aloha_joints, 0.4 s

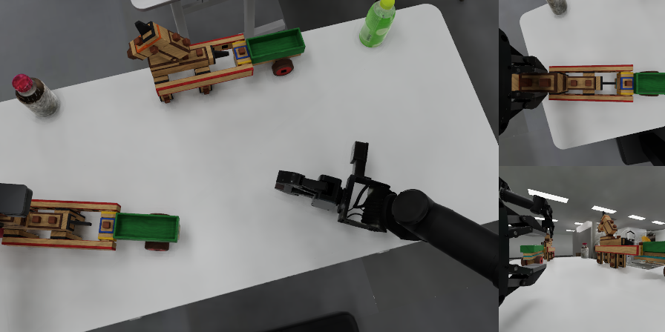R joints -31 -36 70 -62 -124 24 42, 460 -80 80, 50 87 0, 0 0 -100, 49. L joints -69 59 -79 -59 -10 -16 -77, 508 468 180, 0 0 -100, -96 29 0, 31. Camera 239 46 1045, 27 -7 -96, -25 -97 0
[-1.200, 1.024, -1.370, -1.032, -0.175, -0.286, -1.336, 0.29, -0.535, -0.625, 1.219, -1.074, -2.158, 0.411, 0.728, 0.46]

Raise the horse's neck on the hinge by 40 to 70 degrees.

[-1.189, 1.101, -1.417, -1.397, -0.386, 0.062, -1.341, 0.00, -0.535, -0.625, 1.219, -1.074, -2.158, 0.411, 0.728, 0.47]
